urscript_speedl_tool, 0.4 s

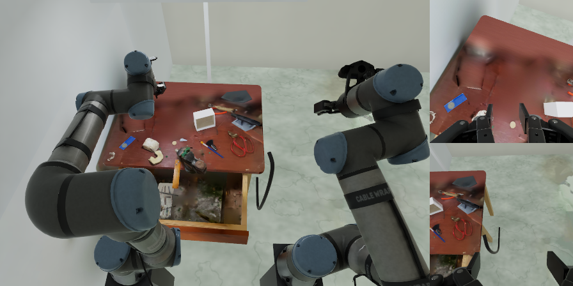R 353 629 535, 1 87 50, 100 2 -5, 88. L -279 781 761, -12 90 42, 95 -2 32, 40. Camera 1068, -2 83 56, 100 2 0

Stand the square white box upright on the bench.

speedl(in_tool([0.000, 0.000, 0.000, 0.00, 0.00, 0.00]), a=5) # right
rq_move(0) # right
speedl(in_tool([-0.123, 0.274, 0.151, 0.03, 0.19, 0.02]), a=5) # left
rq_move(139) # left
